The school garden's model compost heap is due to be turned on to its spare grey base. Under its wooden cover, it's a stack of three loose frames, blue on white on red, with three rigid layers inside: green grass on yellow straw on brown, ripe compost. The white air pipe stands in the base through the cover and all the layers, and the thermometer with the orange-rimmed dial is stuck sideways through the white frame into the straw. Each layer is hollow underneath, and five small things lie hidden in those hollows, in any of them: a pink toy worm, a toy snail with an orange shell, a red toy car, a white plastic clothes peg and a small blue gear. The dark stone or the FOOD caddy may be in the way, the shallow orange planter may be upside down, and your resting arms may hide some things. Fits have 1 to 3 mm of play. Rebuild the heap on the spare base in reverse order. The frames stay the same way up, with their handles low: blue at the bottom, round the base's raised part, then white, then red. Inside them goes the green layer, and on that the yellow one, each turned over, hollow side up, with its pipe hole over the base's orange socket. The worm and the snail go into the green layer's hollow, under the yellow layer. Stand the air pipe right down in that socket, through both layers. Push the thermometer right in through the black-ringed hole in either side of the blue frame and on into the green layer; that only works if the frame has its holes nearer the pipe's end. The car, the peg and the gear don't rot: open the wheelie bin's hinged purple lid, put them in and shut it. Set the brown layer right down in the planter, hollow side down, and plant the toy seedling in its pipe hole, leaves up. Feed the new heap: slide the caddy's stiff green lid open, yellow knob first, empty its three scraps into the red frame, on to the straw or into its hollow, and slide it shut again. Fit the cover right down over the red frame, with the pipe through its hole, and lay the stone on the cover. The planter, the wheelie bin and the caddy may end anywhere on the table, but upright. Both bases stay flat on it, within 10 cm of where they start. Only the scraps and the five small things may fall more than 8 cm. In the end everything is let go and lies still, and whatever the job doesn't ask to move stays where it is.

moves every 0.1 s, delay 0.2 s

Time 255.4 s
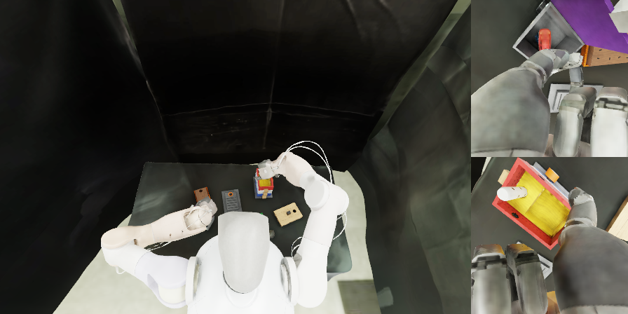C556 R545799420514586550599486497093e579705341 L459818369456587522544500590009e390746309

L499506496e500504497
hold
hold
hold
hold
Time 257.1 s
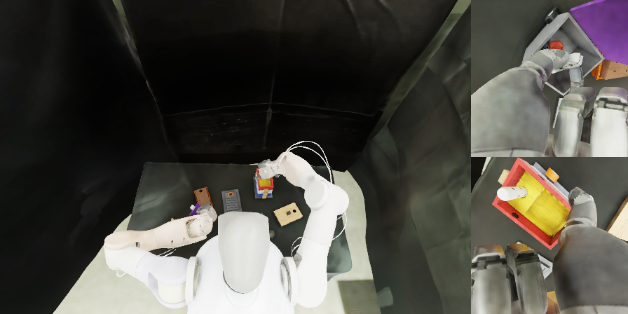C556 R545799420514586550599486497093e579705341 L459824366455586524544499590009e390750307

L500499500500500500508
L499499500500500500512
L499498500500500500506
L499497500500500500511
L499497500500500500509
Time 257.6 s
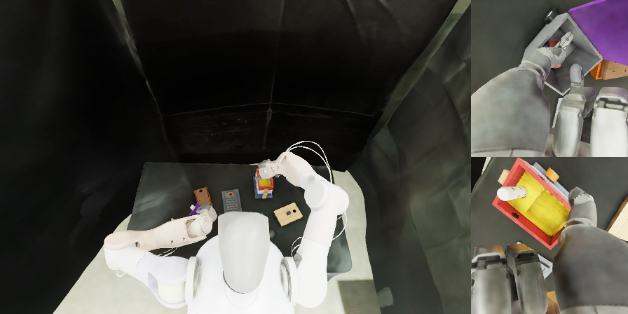C556 R545799420514586550599486497093e579705341 L458824367455586524544499590017e390750307

hold
hold
L500496499
L500492499
L500488500
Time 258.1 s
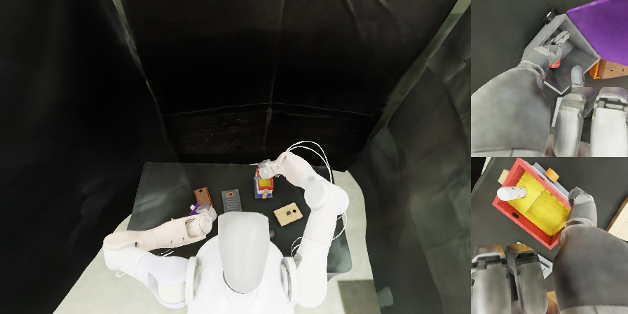C556 R545799420514586550599486497093e579705341 L458823366455586524544499590025e389749307

L500485500
L500482501e497488501
L500479501e497487501
L499487501
L499497500
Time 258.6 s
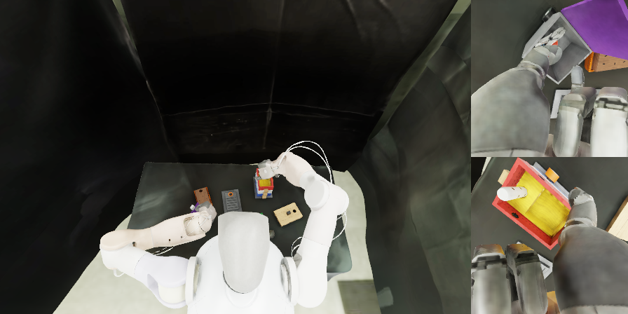C556 R545799420514586550599486497093e579705341 L458814367455586524544499590025e388746307

hold
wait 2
L500498501e500498500
L498491504e499493502
L496483507499500500500e498486503
L494475509498499500500e498481504
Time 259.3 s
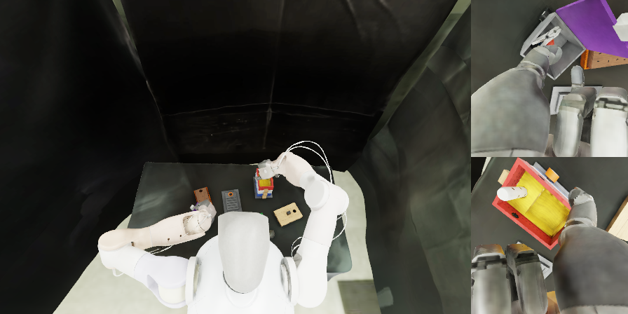C556 R545799420514586550599486497093e579705341 L458812367455586524544499590025e388742307

L494469510497498500500e498478503
L494465509497498499500e498476502
L495462507497498498500e497475499
L496461504497498498500e498476497
L498464502497499498500e498478495
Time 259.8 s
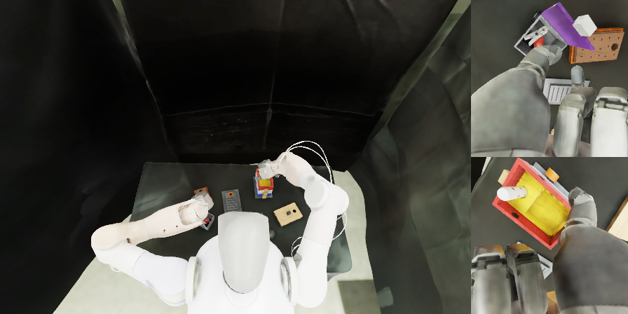C556 R545799420514586550599486497093e579705341 L455795371455588517542504591025e387732308

L499469500498499497500e498482494
L499477499499499497500e498487494
L499486499e499493496
L500495500e500498499
hold
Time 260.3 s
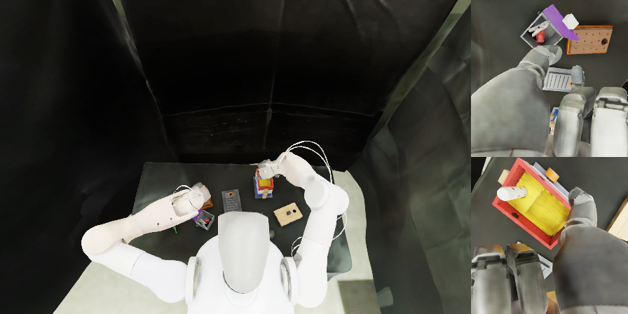C556 R545799420514586550599486497093e579705341 L454781371459590513541506591025e386723306

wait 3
L499503502499499498500e500501500
L497511509495497493500e500503500
L494522518492496487500e500506501
L490529524492495483500e500508500
L483531525492495482500e499509499
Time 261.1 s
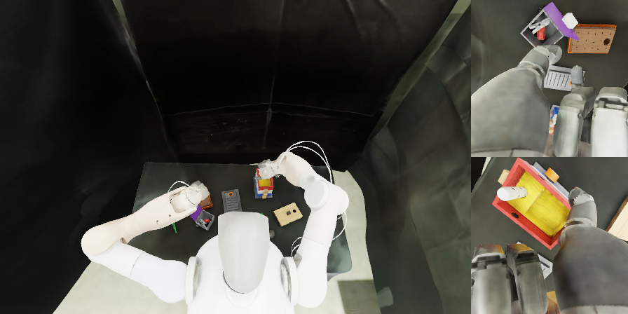C556 R545799420514586550599486497093e579705341 L453786376468595505538508592025e386724305

L476531525494495483500e499509499
L474529521497496485500e499509498
L476522515498497490500e499507499
L483514508499498494500e500504500
L495505502e500501500
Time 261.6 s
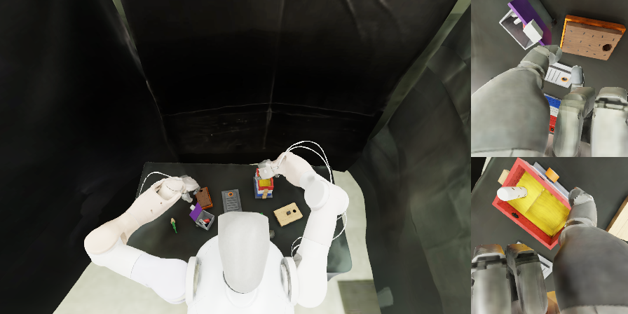C556 R545799420514586550599486497093e579705341 L442801388496600493532508594025e385728305

hold
hold
hold
hold
L500501500500500500540
L500502500500500500540
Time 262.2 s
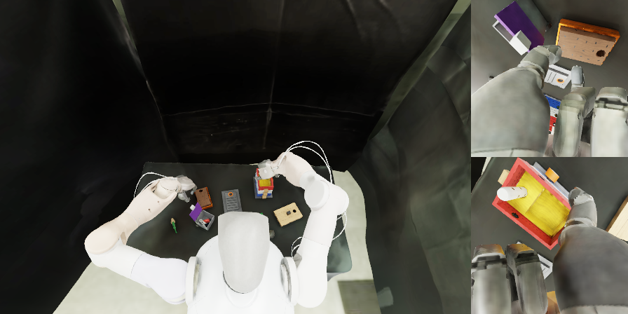C556 R545799420514586550599486497093e579705341 L441802389499600493532507594025e385729305

L500502500500501500540
L500503500500501500525
L500503500500500501512
L500503500
L500503500
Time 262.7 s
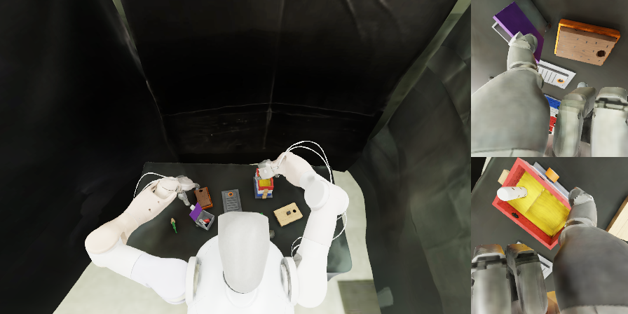C556 R545799420514586550599486497093e579705341 L441803389499600493533507594086e385729305

L500503500
L499506501
L499508501
L500509500
L500509500
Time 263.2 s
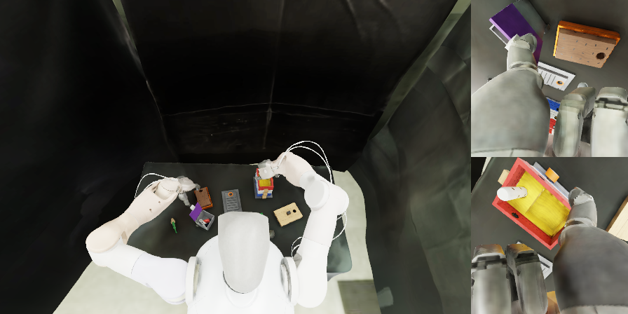C556 R545799420514586550599486497093e579705341 L441806389498600493533507594086e386729306

L504503498
L509496496
L510495495
L510495495
L510496495
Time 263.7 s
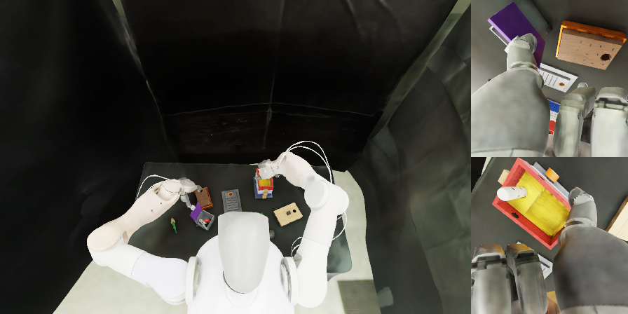C556 R545799420514586550599486497093e579705341 L444806387498600493533507594086e386730306

L511496495
L511498495
L511498495
L512499495
L512500495
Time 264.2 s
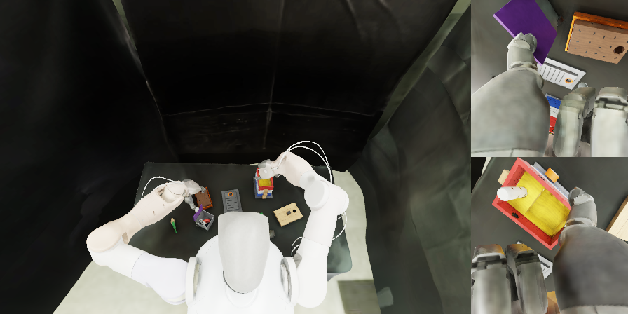C556 R545799420514586550599486497093e579705341 L450805384498600493533507594086e386730306

L512502494
L511502494
L511503495
L511504495
L511504494
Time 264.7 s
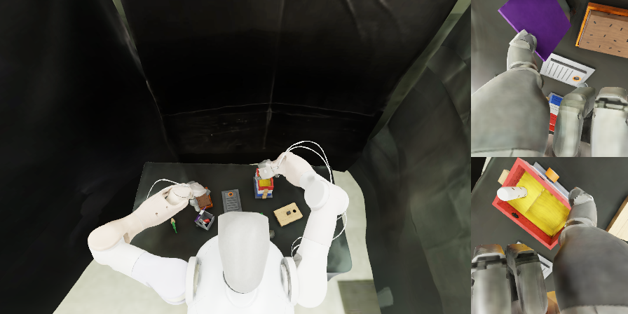C556 R545799420514586550599486497093e579705341 L456805381498600493533507594086e386730308

L511505494
L511506495
L511507495
L510508495
L509508495
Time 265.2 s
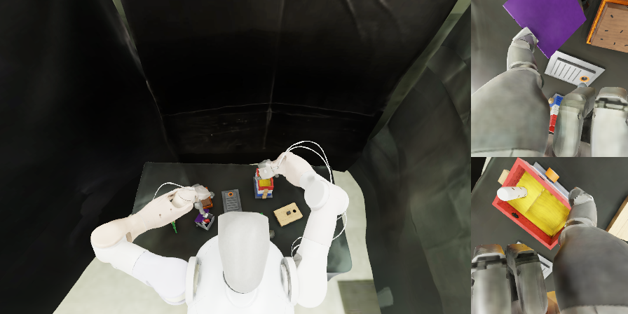C556 R545799420514586550599486497093e579705341 L462808378498600493533507594086e388732310

L505505497
L505505498
L506506498
L506506497
L504506497
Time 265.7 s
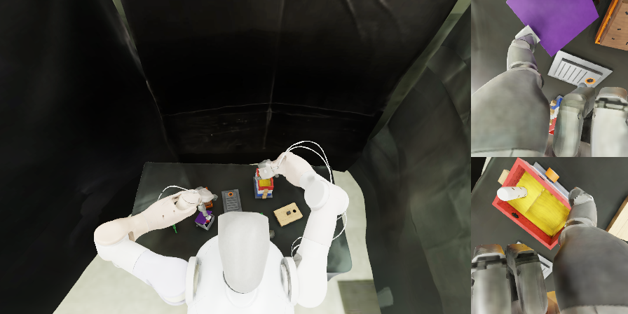C556 R545799420514586550599486497093e579705341 L465811376498600493533507594086e389733312

L504506498
L504506498
L503505498
L502505499
L503505499
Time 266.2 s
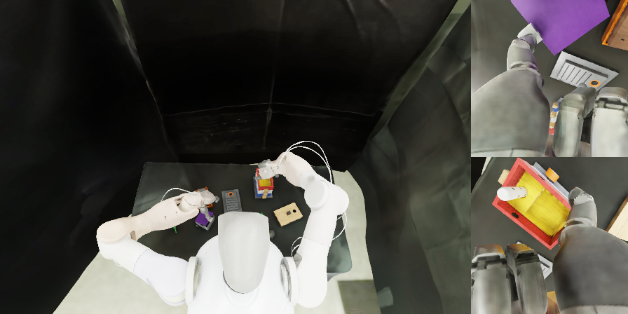C556 R545799420514586550599486497093e579705341 L468814375498600493533507594086e389734313

L502504499
L502504499
L502504499
L502504499
L501503500
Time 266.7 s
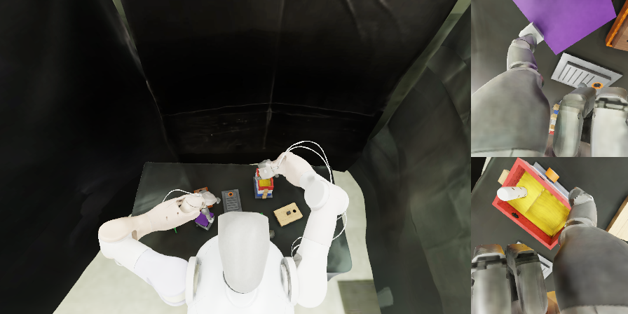C556 R545799420514586550599486497093e579705341 L469816374498600493533507594086e390735314

L500503500
L501503500
L501504499
L501504499
L501504500
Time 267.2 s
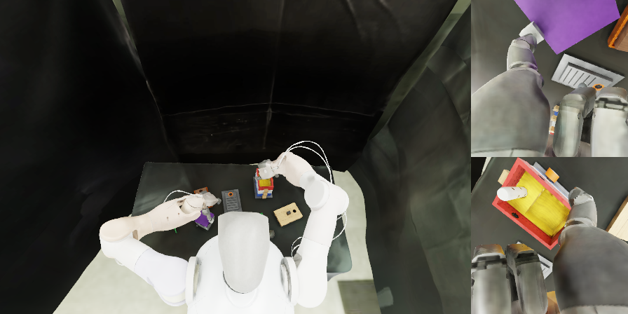C556 R545799420514586550599486497093e579705341 L470817374498600493533507594086e391736314

L502504500
L501504499
L500502500
hold
hold
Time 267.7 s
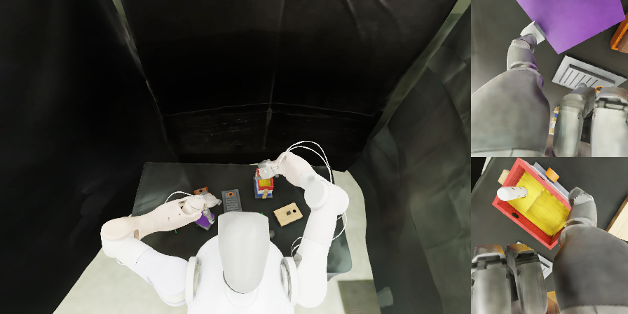C556 R545799420514586550599486497093e579705341 L470819374498600493533507594086e391736315

hold
L501502499
L501504499
L501504499
L501504499
L501504500
L500504500
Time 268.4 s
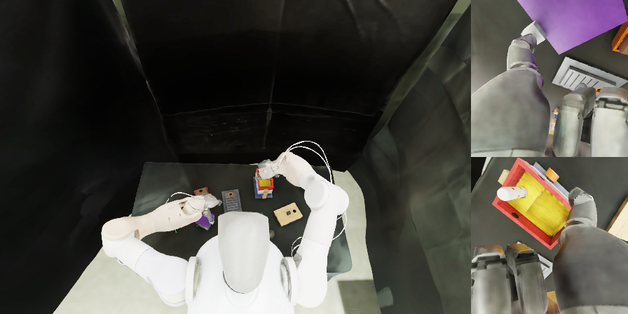C556 R545799420514586550599486497093e579705341 L471820373498600493533507594086e391737315

L500503499
L501504499
L500500500
L500500500
L500500500
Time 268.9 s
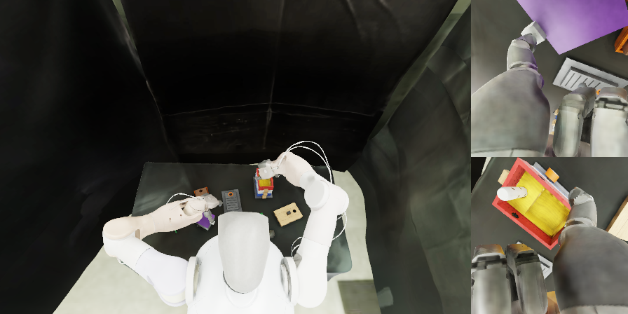C556 R545799420514586550599486497093e579705341 L471821373499600493533507594087e392738316

L500499500
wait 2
L498497500
L497493500500500499500
L498491501
L499490501
